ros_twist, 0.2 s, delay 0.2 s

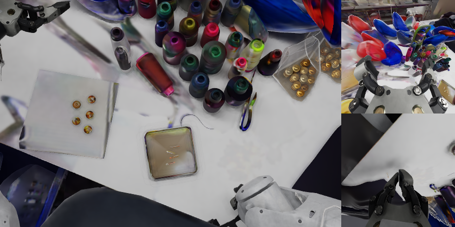R 225 -174 40, -1 0 -100, 61 79 -1, 0. L 462 336 321, 93 -28 -25, -28 -96 3, 120. Camera 199 -6 1025, 16 6 -98, 34 -94 0

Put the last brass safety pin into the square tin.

right_twist: {linear: {x: 0.018, y: -0.118, z: 0.014}, angular: {x: -0.03, y: -0.01, z: 0.03}}
right_gripper: {position: 0.007}
left_twist: {linear: {x: 0.000, y: 0.000, z: 0.000}, angular: {x: 0.00, y: 0.00, z: 0.00}}
left_gripper: {position: 0.120}
